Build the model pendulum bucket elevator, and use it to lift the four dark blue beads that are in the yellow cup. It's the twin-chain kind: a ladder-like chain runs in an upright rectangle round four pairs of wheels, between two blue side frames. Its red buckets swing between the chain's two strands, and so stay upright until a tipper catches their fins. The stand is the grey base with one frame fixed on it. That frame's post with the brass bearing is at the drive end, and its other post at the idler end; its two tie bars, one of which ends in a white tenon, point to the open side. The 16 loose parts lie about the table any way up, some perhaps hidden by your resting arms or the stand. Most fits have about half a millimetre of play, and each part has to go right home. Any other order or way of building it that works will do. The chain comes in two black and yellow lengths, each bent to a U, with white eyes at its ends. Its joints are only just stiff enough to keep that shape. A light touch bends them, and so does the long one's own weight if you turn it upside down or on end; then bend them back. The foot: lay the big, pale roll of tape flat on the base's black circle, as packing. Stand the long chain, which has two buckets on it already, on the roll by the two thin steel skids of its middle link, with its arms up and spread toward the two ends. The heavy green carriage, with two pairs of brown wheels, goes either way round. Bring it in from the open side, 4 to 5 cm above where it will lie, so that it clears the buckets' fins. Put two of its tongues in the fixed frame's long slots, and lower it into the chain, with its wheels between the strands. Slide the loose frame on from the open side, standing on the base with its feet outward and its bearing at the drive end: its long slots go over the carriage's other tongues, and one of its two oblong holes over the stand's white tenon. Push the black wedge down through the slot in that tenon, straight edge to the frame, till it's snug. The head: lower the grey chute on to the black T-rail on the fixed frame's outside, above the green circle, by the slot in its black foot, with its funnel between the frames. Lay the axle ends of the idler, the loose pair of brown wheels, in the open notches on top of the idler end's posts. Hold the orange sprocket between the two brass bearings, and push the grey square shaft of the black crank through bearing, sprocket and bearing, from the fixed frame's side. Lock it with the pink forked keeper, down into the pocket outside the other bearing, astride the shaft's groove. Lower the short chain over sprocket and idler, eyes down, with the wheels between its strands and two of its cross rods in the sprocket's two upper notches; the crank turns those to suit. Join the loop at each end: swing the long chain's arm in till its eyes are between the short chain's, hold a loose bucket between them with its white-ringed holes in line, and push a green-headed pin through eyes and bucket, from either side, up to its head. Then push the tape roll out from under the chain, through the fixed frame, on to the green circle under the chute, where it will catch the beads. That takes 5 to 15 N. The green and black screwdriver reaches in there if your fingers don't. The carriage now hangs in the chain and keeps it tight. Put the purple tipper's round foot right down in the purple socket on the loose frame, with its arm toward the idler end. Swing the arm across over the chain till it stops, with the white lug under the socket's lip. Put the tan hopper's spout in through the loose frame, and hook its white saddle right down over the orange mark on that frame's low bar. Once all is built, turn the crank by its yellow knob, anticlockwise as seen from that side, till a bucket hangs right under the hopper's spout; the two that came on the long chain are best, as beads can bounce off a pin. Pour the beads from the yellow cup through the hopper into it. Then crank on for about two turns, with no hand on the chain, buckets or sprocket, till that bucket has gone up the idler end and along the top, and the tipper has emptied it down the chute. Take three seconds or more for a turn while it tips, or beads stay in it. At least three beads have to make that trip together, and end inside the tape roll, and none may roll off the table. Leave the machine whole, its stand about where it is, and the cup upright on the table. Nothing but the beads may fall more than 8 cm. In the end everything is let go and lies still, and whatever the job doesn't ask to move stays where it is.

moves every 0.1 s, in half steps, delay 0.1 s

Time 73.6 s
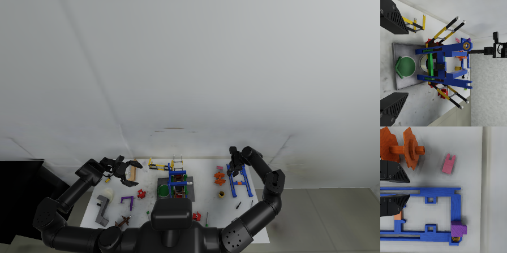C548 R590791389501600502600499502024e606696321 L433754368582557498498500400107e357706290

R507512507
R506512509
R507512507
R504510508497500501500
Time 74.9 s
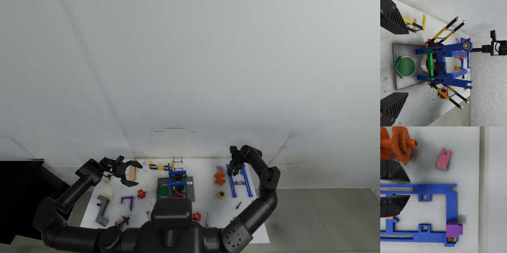C548 R591795392500600500600500502026e603697326 L433754368582557498498500400107e357706290

R503524495
R504524498
R502526497
R502516497
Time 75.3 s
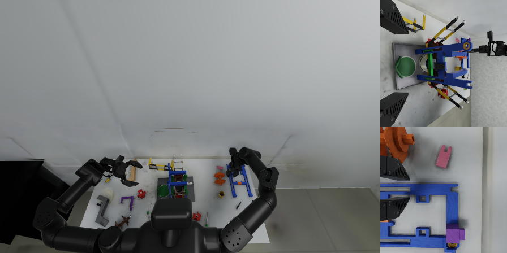C548 R591800391500600501600500502034e602699326 L433754368582557498498500400107e357706290

R505514496
R504514498
R504518498
R504518498
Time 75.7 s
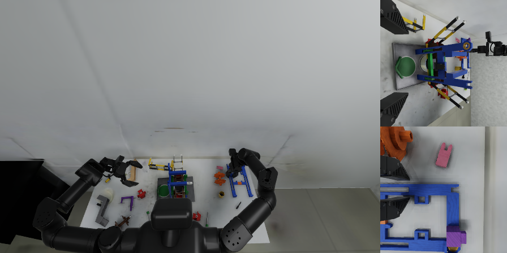C548 R591803391500600501600500502034e602700326 L433754368582557498498500400107e357706290

R504518498
R504512498
R504506498
R506502499
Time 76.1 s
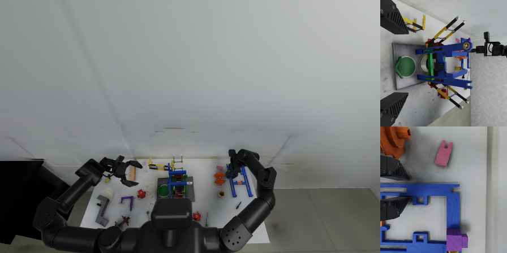C548 R591805391500600500600500502034e602701327 L433754368582557498498500400107e357706290

R506502499
hold
hold
hold
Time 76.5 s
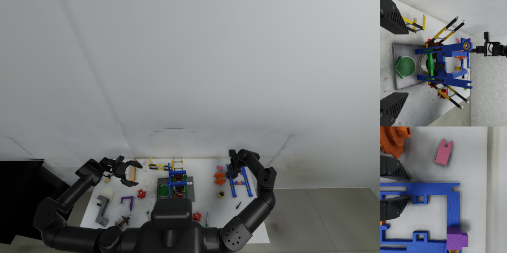C548 R591806391500600500600500502034e602701327 L433754368582557498498500400107e357706290

R501500498500500500466
R500500500500500500466
R500500500500500500475
R500500500500500500476
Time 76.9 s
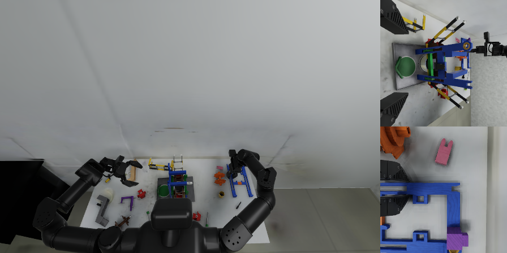C548 R592806391500600500600500502024e602701327 L433754368582557498498500400107e357706290

R500500500500500500476
R500500500500500500476
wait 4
R500474500
R500450500
R495432504503498502490
R487428506506494506490
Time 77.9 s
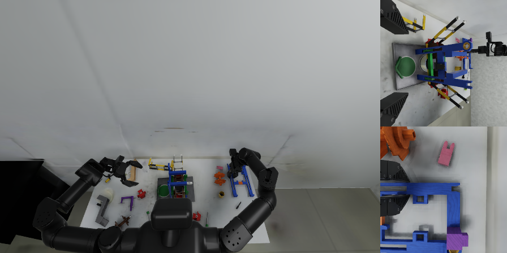C548 R592802390501600499600499502024e602699326 L433754368582557498498500400107e357706290

R471424500515488514490
R459422497522482521490
R454426494524480525490
R452428493525478524490
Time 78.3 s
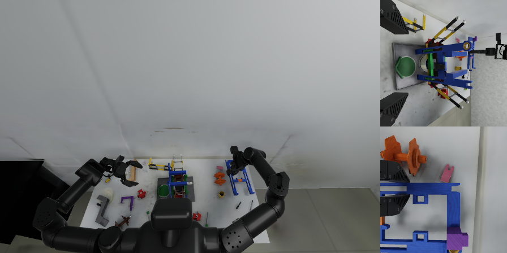C548 R586787389489599509599510512024e610695316 L433754368582557498498500400107e357706290

R452430490525478524490
R451430491525478524490
R452432493525480524490
R452432493525480524490
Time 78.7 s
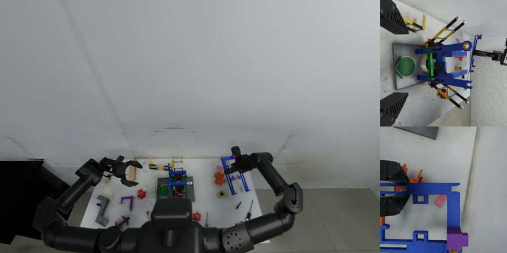C548 R576774386470593521593523530024e617694303 L433754368582557498498500400107e357706290

R456432490523480523490
R456430490523478523490
R455430492525478524490
R453432491525480524490
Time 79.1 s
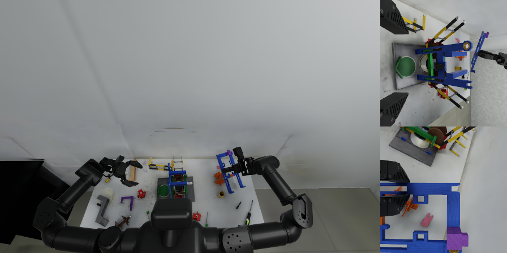C548 R566762384451582528582532548024e621695291 L433754368582557498498500400107e357706290

R454434489523480523490
R456432488523480523490
R456432488525480524490
R456434488525480524490
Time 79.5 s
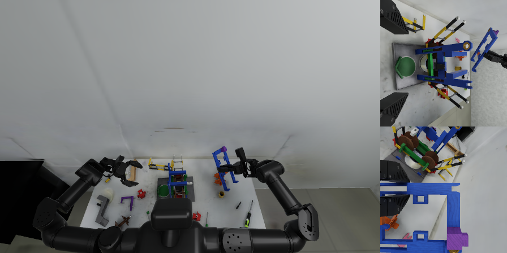C548 R558751381435569532569536562024e622697283 L433754368582557498498500400107e357706290

R454438486523480523490
R454440486522480524490
R454458482522478524490
R456478476522478521490
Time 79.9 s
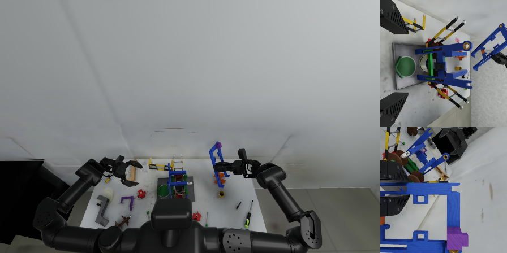C548 R547737379418549531550534579024e623699276 L433754368582557498498500400107e357706290

R455514466520478520490
R454536460518478519490
R470538469508486513490
R469538470508486513490
